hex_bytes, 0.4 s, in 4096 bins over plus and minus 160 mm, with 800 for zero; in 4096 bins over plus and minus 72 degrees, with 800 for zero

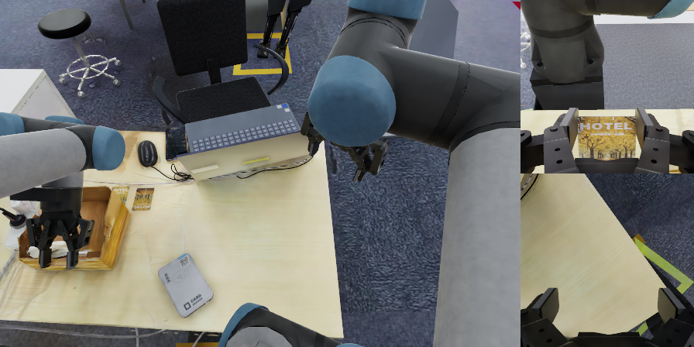R 134 428 335, 0 100 1, 77 0 -64, 85. L -434 618 226, -4 57 -82, -100 1 5, 47. Camera 742, -1 81 59, 100 1 0

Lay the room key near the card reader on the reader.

8008008008008008000047F15A17F777D696BAB912
